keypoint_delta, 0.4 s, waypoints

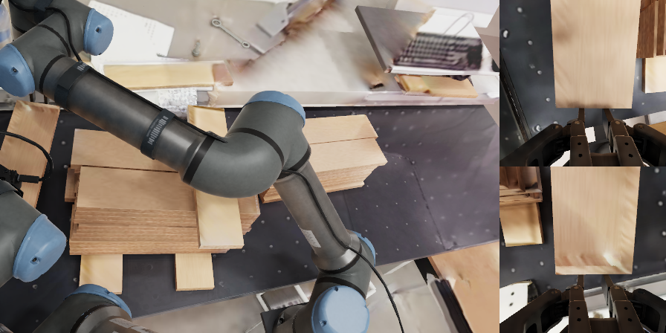R -231 831 682, 0 100 -5, -100 0 -6, 24. L -209 831 304, 1 100 4, 100 -1 7, 23. Camera 1007, 26 78 57, 95 -32 0

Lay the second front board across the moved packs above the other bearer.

R521395494495499500504499495 L548396502491501504501500500
